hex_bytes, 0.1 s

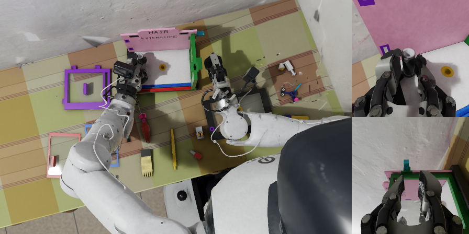R 114 1056 289, -24 0 97, 0 100 0, 24. L -134 1125 300, 29 18 94, 96 0 -29, 21. Camera 1185, -1 100 8, 100 1 0

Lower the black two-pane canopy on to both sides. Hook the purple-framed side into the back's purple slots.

800800800800800800CD4800800800800800800B34
